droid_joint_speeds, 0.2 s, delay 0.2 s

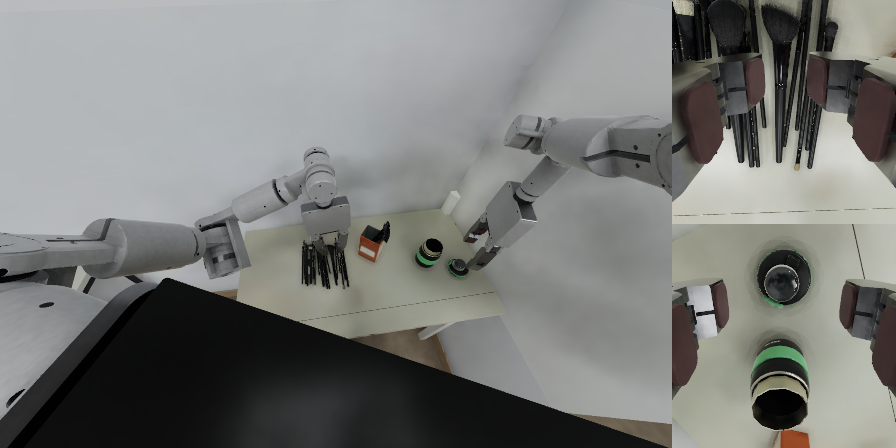R joints 13 110 60 46 -143 -65 -99, 582 -330 131, -1 0 -100, -100 0 1, 101. L joints -124 -91 145 -95 -30 110 -92, 488 172 54, 2 -6 -100, 45 -89 6, 46. Torso joints 342. Base. Head 18 53. Camera 59 19 833, 57 18 -80, 30 -96 -1

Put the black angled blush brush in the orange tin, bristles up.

[0.00, 0.00, 0.00, 0.00, 0.00, 0.00, 0.00, 0.00, 0.08, -0.05, -0.04, 0.04, 0.09, -0.01, 0.05, 0.55, 0.000, 0.000, 0.000, 0.00, 0.00, 0.00]
